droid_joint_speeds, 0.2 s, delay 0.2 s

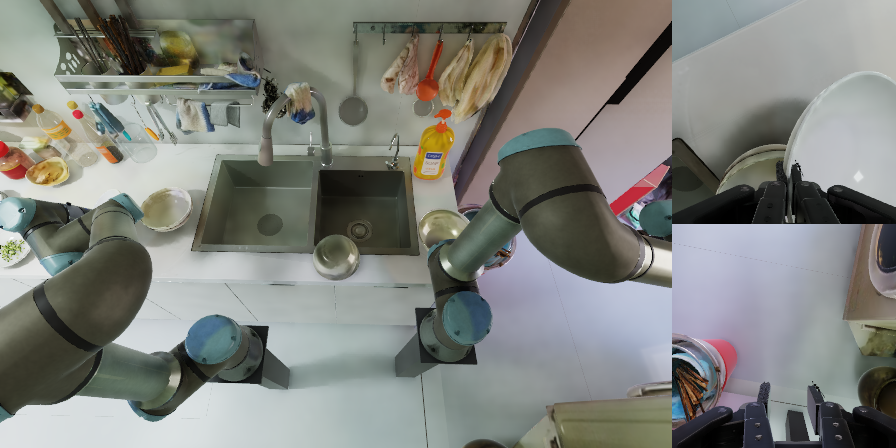R joints 3 -85 109 -114 -90 -186, 111 -806 351, 0 0 -100, -100 -7 0, 33. L joints 133 -90 123 -141 -109 67, 368 645 350, 42 -9 -90, 50 85 15, 5. Camera -187 15 1229, 50 -3 -87, -8 -100 -2

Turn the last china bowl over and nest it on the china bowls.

[0.00, 0.00, 0.00, 0.00, 0.00, 0.00, 0.63, -0.60, -0.10, 0.43, -0.63, 0.50, 0.65, 1.00]
